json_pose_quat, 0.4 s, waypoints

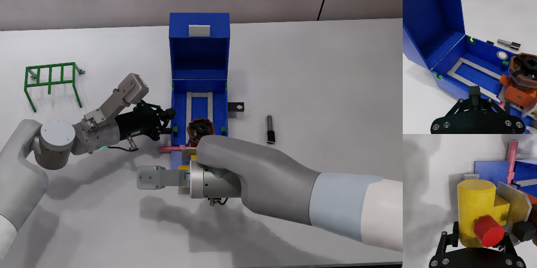R 511 -83 49, 39 -3 -92, 92 -8 39, 44. L 644 -5 83, 41 -81 -41, -89 -46 0, 0. Camera 114 -25 1039, 45 -4 -89, -9 -100 0
{"right": {"position": [0.511, -0.083, 0.049], "rotation": [0.145, 0.723, 0.661, 0.139], "gripper": 0.044}, "left": {"position": [0.644, -0.005, 0.083], "rotation": [0.283, 0.717, -0.439, 0.462], "gripper": 0.000}}

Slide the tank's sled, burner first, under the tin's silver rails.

{"right": {"position": [0.519, -0.084, 0.049], "rotation": [0.144, 0.723, 0.661, 0.138], "gripper": 0.000}, "left": {"position": [0.643, -0.003, 0.079], "rotation": [0.280, 0.720, -0.440, 0.458]}}
